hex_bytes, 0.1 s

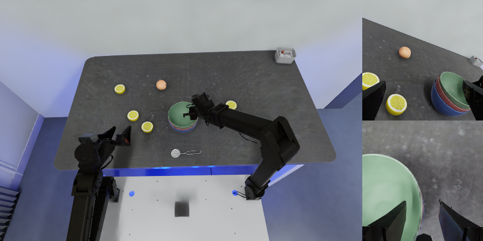R 65 805 524, -17 78 60, 98 9 17, 36. L -257 701 378, 37 17 91, 84 -49 -24, 88. Camera 920, -2 86 51, 100 2 0

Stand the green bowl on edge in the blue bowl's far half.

7FC80280280080080097D800800800800800800000
